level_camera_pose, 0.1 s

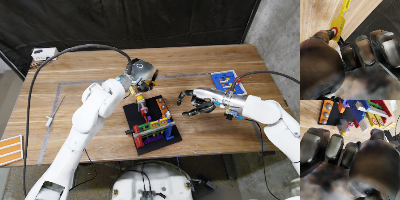R 126 640 385, -72 66 -23, 31 0 -95, 36, tips -20 -143 240, -18 -187 241, 3 -143 142, 23 -147 143, 40 -148 124. L 13 607 488, 22 93 29, 22 -34 92, 6, tips -38 158 227, -39 172 227, -19 151 138, 1 153 133, 18 163 120. Camera 875, 0 83 55, 100 0 0
R532660346428566477531500405036t500500500i500500500m500500500r500500500l500500500 L503652372522593529522466592006t500500500i500500500m500500500r500500500l500500500

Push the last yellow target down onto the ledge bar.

R532660346428566477530500405038t500499500i500501500 L501646366532590528507468594000
